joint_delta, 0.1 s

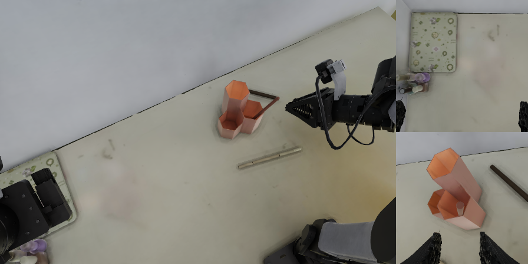R joints -50 85 58 -54 -56 -47, 283 -343 149, 69 47 -55, 23 -87 -44, 34. L joints -15 77 100 -84 -8 -14, 278 184 306, 49 2 -87, 1 -100 -1, 94. Camera 104 -2 700, 37 -19 -91, -46 -89 0

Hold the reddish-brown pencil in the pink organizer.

R500501500505496503501
